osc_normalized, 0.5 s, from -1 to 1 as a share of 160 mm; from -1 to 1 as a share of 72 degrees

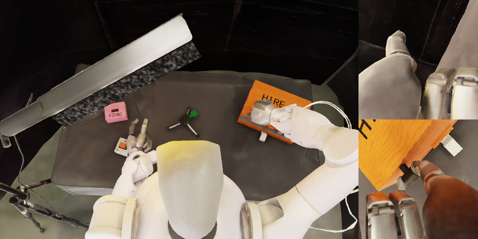R 453 -296 145, 42 -24 -88, -44 -90 3, 22, tips -37 -87 195, -35 -116 195, -18 -80 97, 2 -80 89, 20 -86 80. L 408 193 136, 89 -45 6, 30 47 -83, 93, tips -55 53 197, -54 164 195, -16 78 99, 5 79 94, 23 83 83. Camera 9 25 1272, 34 2 -94, 3 -100 -1

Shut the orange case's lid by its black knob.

[-0.118, 0.052, -0.269, 0.007, 0.016, -0.003, 0.64, 0.000, 0.000, 0.000, 0.000, 0.000, 0.000, 0.000, 0.000, 0.000, 0.000, 0.000, 0.000, 0.000, 0.000, 0.000, 0.000, 0.000, 0.000, 0.000, 0.000, 0.000, -0.99, 0.000, 0.000, 0.000, 0.000, 0.000, 0.000, 0.000, 0.000, 0.000, 0.000, 0.000, 0.000, 0.000, 0.000, 0.000]
